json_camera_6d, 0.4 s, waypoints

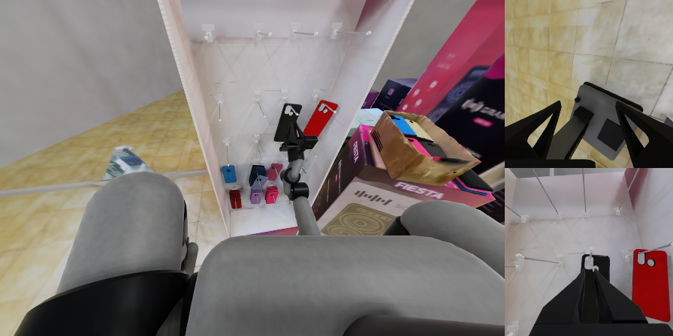R 152 -158 527, -6 -99 10, 99 -4 16, 15. L -294 662 570, -15 94 31, -31 -34 89, 89. Base. Camera 446, 0 -69 -72
{"right": {"position": [0.152, -0.158, 0.527], "rotation": [0.153, -0.103, -0.983, 0.987, -0.041, 0.158], "gripper": 0.015}, "left": {"position": [-0.294, 0.662, 0.570], "rotation": [-0.941, -0.035, -0.337, -0.306, -0.341, 0.889], "gripper": 0.089}, "base": [0.000, 0.000, 0.000]}

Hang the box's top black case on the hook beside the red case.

{"right": {"position": [0.158, -0.146, 0.523], "rotation": [0.131, -0.106, -0.986, 0.989, -0.060, 0.138], "gripper": 0.015}, "left": {"position": [-0.293, 0.662, 0.570], "rotation": [-0.942, -0.033, -0.333, -0.302, -0.346, 0.888], "gripper": 0.089}, "base": [0.000, 0.000, -0.001]}
